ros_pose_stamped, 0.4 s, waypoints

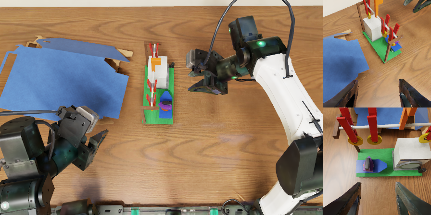R 362 -51 192, 0 72 -70, 100 -5 -5, 41. L 210 191 270, 64 -45 -62, -57 -82 1, 50. Camera 53 36 883, 32 0 -95, 0 -100 0
right_pose: {position: {x: 0.3622, y: -0.0512, z: 0.1916}, orientation: {x: -0.675, y: -0.627, z: -0.265, w: 0.286}}
right_gripper: {position: 0.0415}
left_pose: {position: {x: 0.2098, y: 0.1907, z: 0.2697}, orientation: {x: 0.860, y: -0.265, z: 0.415, w: 0.131}}
left_gripper: {position: 0.0499}

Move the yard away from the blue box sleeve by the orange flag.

right_pose: {position: {x: 0.4019, y: -0.0236, z: 0.2449}, orientation: {x: -0.632, y: -0.610, z: -0.340, w: 0.338}}
right_gripper: {position: 0.0424}
left_pose: {position: {x: 0.2100, y: 0.1910, z: 0.2698}, orientation: {x: 0.860, y: -0.265, z: 0.415, w: 0.131}}
left_gripper: {position: 0.0496}
